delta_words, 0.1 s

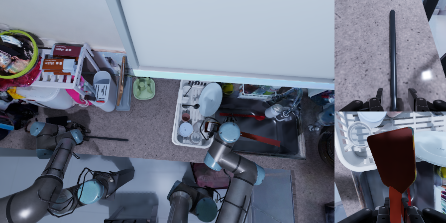R 310 984 140, 26 95 16, 24 -23 94, 21. L -522 1227 131, 49 87 -5, -9 0 -100, 45. Camera 1472, 0 97 24, 100 0 0

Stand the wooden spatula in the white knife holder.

R left 63 up 44 away 12 tipaway 12 cw 6 tipright 1 close 21 L right 0 close 1
